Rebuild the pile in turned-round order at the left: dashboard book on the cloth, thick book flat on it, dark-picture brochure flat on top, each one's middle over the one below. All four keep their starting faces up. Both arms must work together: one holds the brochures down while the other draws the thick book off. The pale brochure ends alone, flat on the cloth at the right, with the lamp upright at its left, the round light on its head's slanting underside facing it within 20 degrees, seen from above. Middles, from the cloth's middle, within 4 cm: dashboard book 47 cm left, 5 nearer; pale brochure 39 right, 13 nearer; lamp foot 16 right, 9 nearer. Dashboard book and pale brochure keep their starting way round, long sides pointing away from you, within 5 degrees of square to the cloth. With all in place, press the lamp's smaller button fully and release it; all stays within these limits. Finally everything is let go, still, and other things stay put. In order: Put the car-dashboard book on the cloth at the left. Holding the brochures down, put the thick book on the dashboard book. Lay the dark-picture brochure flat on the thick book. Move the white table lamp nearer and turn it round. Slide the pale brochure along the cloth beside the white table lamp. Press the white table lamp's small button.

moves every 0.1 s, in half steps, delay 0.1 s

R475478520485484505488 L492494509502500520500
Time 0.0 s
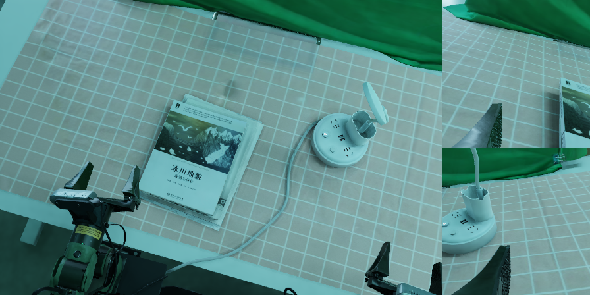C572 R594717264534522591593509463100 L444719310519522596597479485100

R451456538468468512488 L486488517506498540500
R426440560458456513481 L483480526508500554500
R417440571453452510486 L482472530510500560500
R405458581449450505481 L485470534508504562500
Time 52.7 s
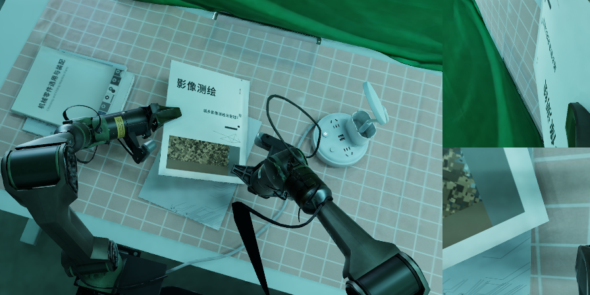C572 R520744303483598504591517462000 L477735346586537535460591501005

R501492498 L497482511505500496496
R500496500 L497482511505500496496
L497482511505498496496
L498484509505498494496
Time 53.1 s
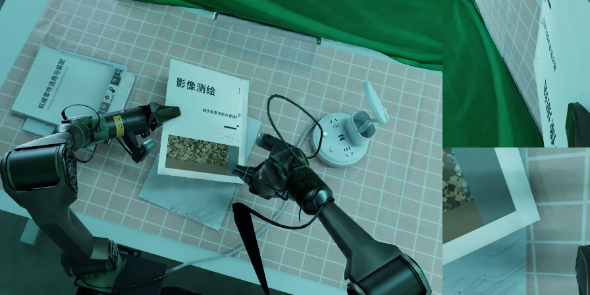C572 R521743302484599504591516462000 L477735347586538535459591502005

L499488504
L501490504
L501494504
hold
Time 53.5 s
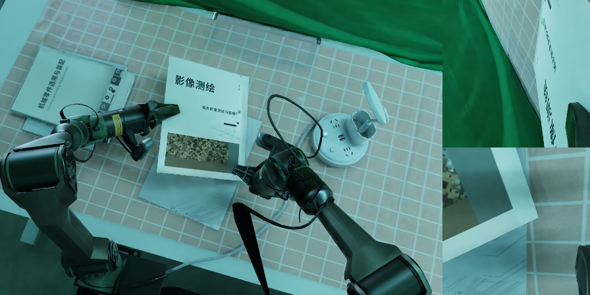C572 R521743302484599504591516462000 L477733347586535536461592503005

hold
hold
hold
hold
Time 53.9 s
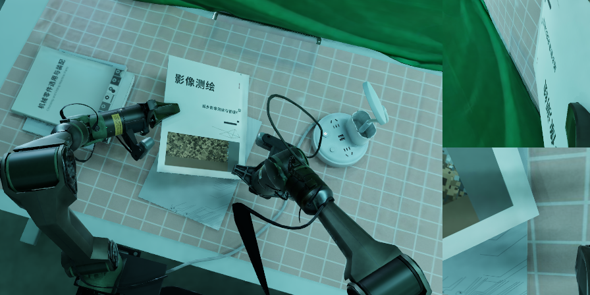C572 R521743302484599504591517462000 L477733348586535537461592503005

L454490499498482501496
L410478498500462500496
L378470497499448498496
L370468493497442497496
R459492517512494519514 L373470494497442497496
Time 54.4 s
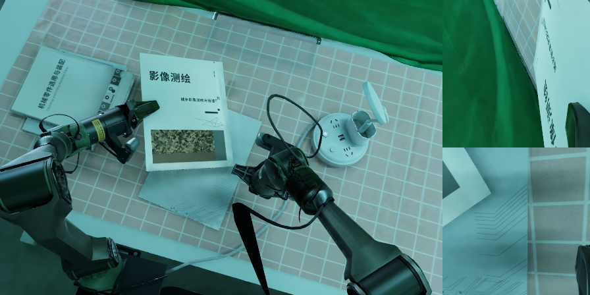C572 R521743302484599504591517462000 L462728348577534554461592497005

R416486534524488539508 L377472493497442497496
R391474556541486552509 L379480495497442497496
R386466566548490556500 L379488495497440497496
R408456578554500548512 L382496496495438497496
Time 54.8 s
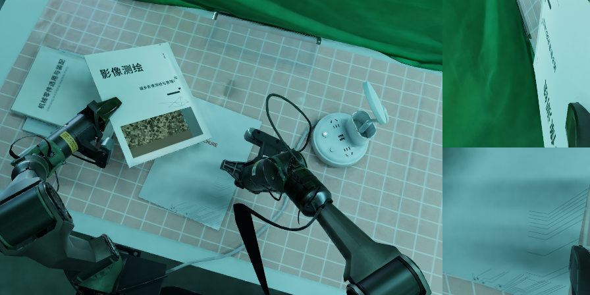C572 R509740308465592516588538471009 L442722348557532576465593486005

R428448588559508543510 L382502496495438497496
R465446598562520532514 L385510499497438497496
R494446606565528522510 L385516499496438495496
R536456604561540507515 L387520500497438497496
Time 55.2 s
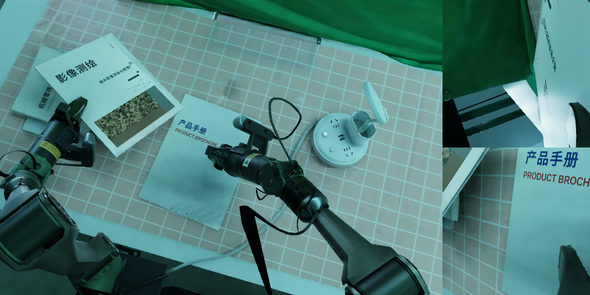C572 R498733322447573544575564485025 L423721349529531590473593476005

R566464601557548495511 L388522502497438497496
R599480587547556482516 L390526504497438497496
R619490575539558471511 L391530506495438497496
R639510552526562463516 L427542501495458497496
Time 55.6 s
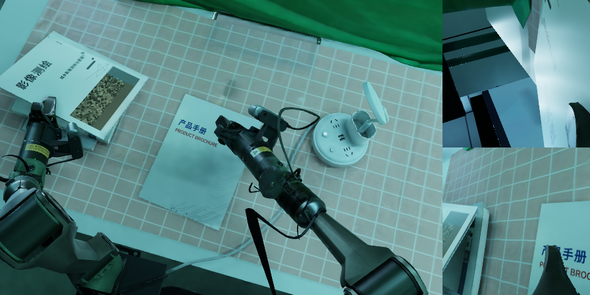C572 R507725337463554576573568488043 L405722350497529596484594470005

R652526534518562457511 L466550498493478498496
R658538511508560450516 L493554498495494497496
R659544494501560448511 L506552498
R658544476492558446516 L509536502494502500518
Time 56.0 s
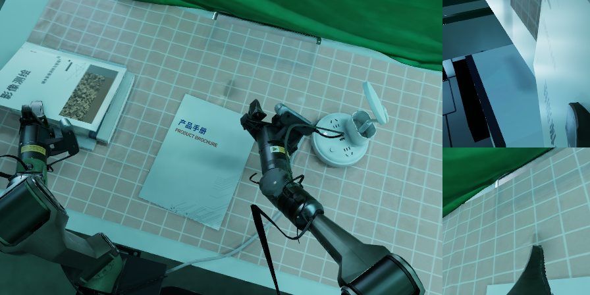C572 R529725343501547588579554471062 L397729350483532593489594466005

R656544463488558445512 L511524503488502502518
R652542450481556445517 L512518507484502503532
R651538440479556444512 L511520507480502504520
R644532431474556443519 L507518508479502506528
